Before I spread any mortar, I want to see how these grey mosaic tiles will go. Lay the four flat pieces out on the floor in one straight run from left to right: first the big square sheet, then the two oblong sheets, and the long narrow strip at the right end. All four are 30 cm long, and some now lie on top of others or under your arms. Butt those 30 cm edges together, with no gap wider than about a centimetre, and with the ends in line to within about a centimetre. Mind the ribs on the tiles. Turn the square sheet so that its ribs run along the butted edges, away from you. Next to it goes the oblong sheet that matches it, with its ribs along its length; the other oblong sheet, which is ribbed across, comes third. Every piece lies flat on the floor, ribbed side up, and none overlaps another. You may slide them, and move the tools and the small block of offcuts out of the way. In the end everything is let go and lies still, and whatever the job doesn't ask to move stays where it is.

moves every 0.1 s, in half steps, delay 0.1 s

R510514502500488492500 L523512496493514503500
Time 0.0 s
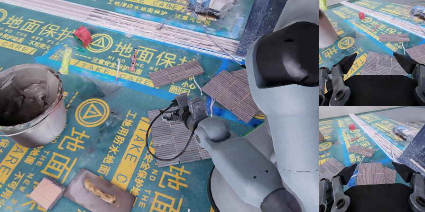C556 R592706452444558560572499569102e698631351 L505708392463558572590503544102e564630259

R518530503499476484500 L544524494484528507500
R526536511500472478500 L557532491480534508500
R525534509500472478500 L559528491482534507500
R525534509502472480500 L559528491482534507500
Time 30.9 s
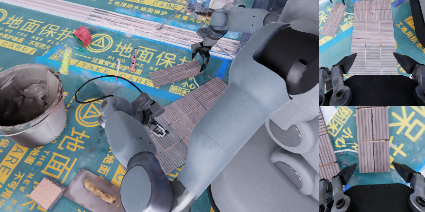C556 R545762492471595489465500594103e620648441 L498725379547582532556500417102e495626279

R494512501
R494512499
R498510498
R498508500
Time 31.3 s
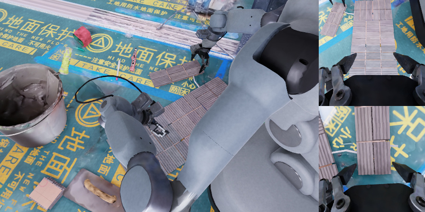C556 R544764492471595489465500594103e617647441 L498725379547582532556500417102e495626279

R496506499
R494506499e497494507
R496508499
R504506501
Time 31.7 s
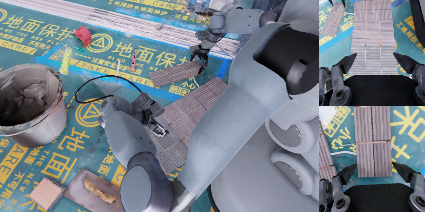C556 R543765492471595489465500594103e615646442 L498725379547582532556500417102e495626279

hold
hold
hold
hold
R500500500500500500460
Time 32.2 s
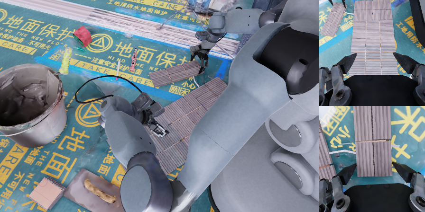C556 R543765492471595489465500593103e615646442 L498725379547582532556500417102e495626279

R500500500500500500460
R500500500500500500460
R498500500500500500460
R498500500500500500460
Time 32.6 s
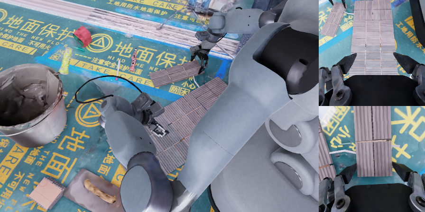C556 R543765492471595489465500593097e615646442 L498725379547582532556500417102e495626279

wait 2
R500498500
R500496500
R520494504500512500490
R541492510500522500490
R560494516502530502490
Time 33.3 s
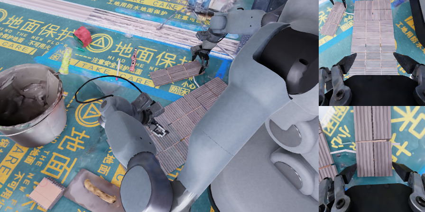C556 R548765492472595491472501596098e622649440 L498725379547582532556500417102e495626279

R564492516502534502490
R537494507502520502490
R535494507502522502490
R547492509500532502490e562516475
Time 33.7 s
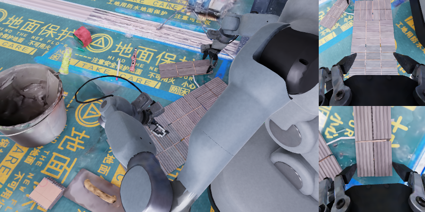C556 R558765494470595497491500600098e637654435 L498725379547582532556500417102e495626279

R564494514500538502490e569516468
R562494516502538500490
R553494500502536502490
R552494494502536502490
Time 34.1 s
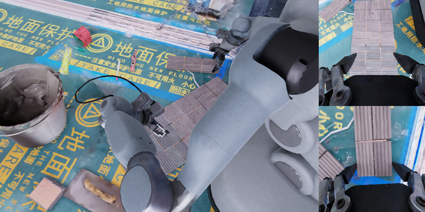C556 R570765496471595505515500599098e647657429 L498725379547582532556500417102e495626279

R562494485502532502490
R567494478500528500490
R544496484500516500490
R540494481502512502490
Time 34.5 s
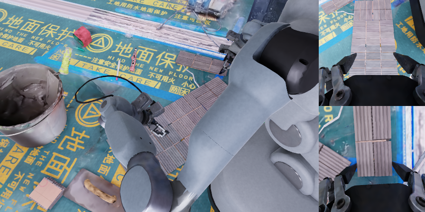C556 R583765491473596511537500593098e656661416 L498725379547582532556500417102e495626279

R550494473502514502490e515520421
R547498478500510500490e503518431
R541496475500512502490
R550494471502512500490
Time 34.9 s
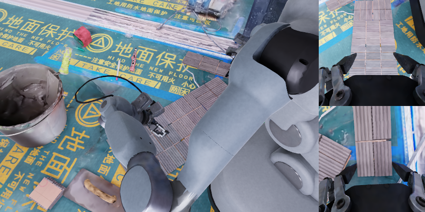C556 R590765487473595513543500591098e659663406 L498725379547582532556500417102e495626279

R543496476500510500490
R539494475500510502490
R548494471502510502490
R544498474502508500490
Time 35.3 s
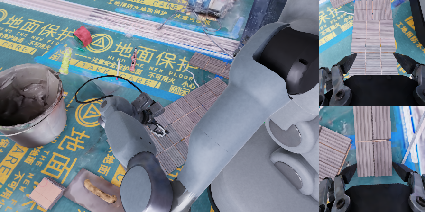C556 R601765480474595515550500587098e662664394 L498725379547582532556500417102e495626279

R540496473500508500490
R545494466500510500490
R540496473500508500490
R539496469502510500490
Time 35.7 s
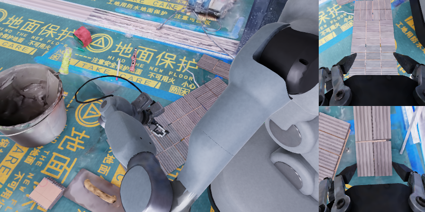C556 R609765473475595516554500584098e667663384 L498725379547582532556500417102e495626279

R542494459502512500490
R537496466500508500490
R535496466500510500490
R537494456502514500490
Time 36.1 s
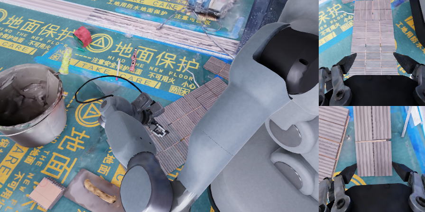C556 R616765466476595518560500580098e669661374 L498725379547582532556500417102e495626279

R532498461500510500490
R528496461500512500490
R528494450502516500490
R521498455500512500490
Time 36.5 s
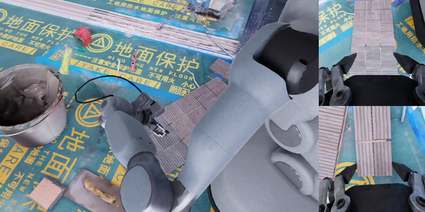C556 R621765458478595520566500575098e669658365 L498725379547582532556500417102e495626279

R515496454500512500490
R513494445502518500490e503474442
R511498453500514500490e516474458
R506498458500510500490
